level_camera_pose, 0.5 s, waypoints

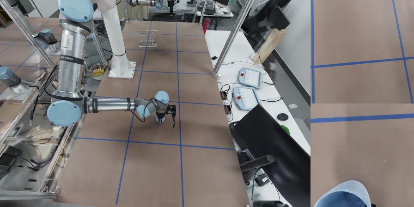R 41 908 491, 0 100 7, -8 7 -99, 4. L 204 715 1771, 18 97 -18, -18 -15 -97, 88. Camera 1000, 0 82 58, 100 0 0
R510727373500600507492507401004 L551679693518597482482485403088

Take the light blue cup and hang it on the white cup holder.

R511715378501599510493510401000 L548675680517595473482476405088
